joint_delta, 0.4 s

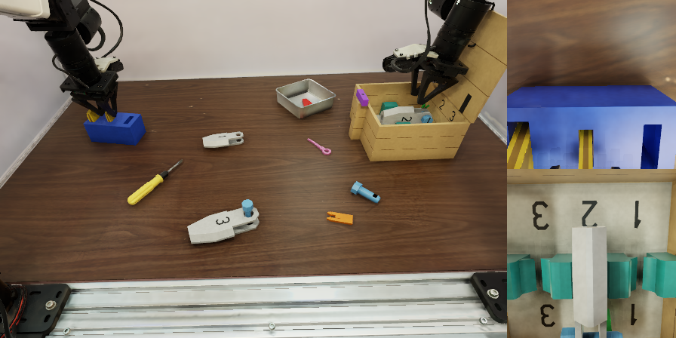R joints 2 122 107 -75 -13 -88, 414 -350 102, 1 21 -98, 100 0 0, 33. L joints -6 115 92 -55 1 7, 429 355 79, 20 -4 -98, -21 -98 0, 27. Camera -215 10 454, 75 1 -66, -1 -100 -3

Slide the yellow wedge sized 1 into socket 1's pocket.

R501504501499499502499 L501513505504502485499
